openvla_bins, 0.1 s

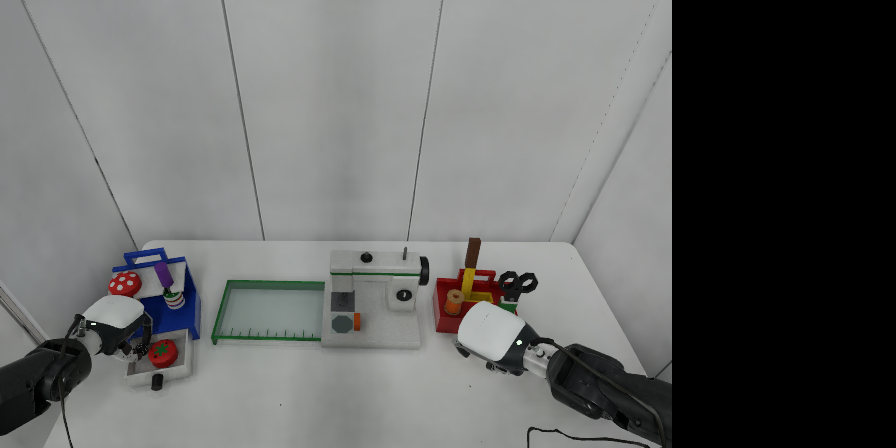R 264 251 774, 1 74 67, -80 -39 45, 31, tips -60 126 174, -54 180 166, -41 122 106, -59 127 97, -85 124 93. L -397 255 851, 1 74 68, 17 -67 72, 19, tips -6 132 184, -6 172 179, 5 124 115, 24 130 113, 45 130 116. Camera 828, -1 -74 -67

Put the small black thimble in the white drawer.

128 128 128 128 128 128 95 128 128 128 128 128 128 128 128 128 128 128 128 128 128 128 125 128 128 128 127 128 0 128 128 128 128 128 128 128 128 128 128 128 128 128 128 128
